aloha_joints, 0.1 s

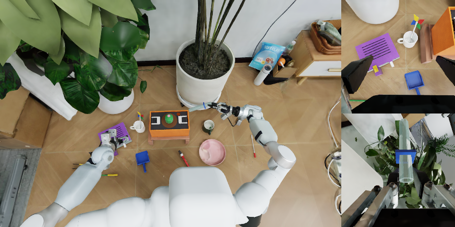R joints -12 44 -38 48 -91 6 80, 581 -193 438, 28 95 11, -80 17 57, 22. L joints -15 10 66 -127 -103 28 -30, 422 383 391, 61 -1 -79, -2 -100 0, 100. Camera 44 59 1506, 41 0 -91, -5 -100 -2
[-0.263, 0.174, 1.153, -2.211, -1.805, 0.482, -0.519, 1.00, -0.202, 0.764, -0.670, 0.837, -1.592, 0.111, 1.393, 0.22]

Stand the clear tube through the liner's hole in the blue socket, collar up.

[-0.263, 0.174, 1.153, -2.211, -1.805, 0.482, -0.519, 1.00, -0.104, 0.774, -0.715, 0.865, -1.716, 0.111, 1.353, 0.00]
